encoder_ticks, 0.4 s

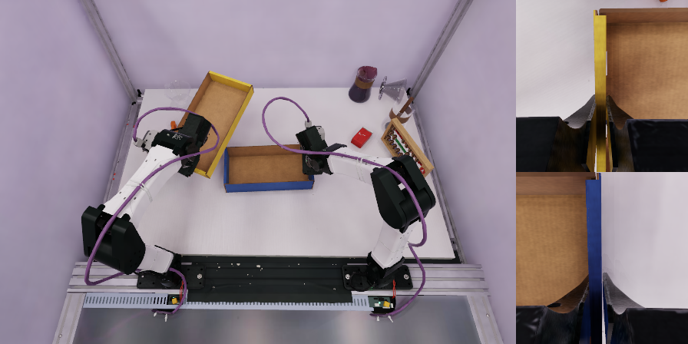R joints 30 103 62 -19 17 24, 363 -134 31, 56 0 -83, 3 -100 2, 8. L joints -21 80 71 -65 -34 -86, 294 267 166, 42 46 -79, 88 -41 23, 8. Camera -179 25 966, 49 2 -87, 1 -100 -2
2395,3221,2757,1836,2245,2317,8,1808,2954,2856,1306,1663,1068,8

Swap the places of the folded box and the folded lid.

2453,3080,2620,1834,2284,2377,0,1808,2954,2856,1306,1663,1068,0
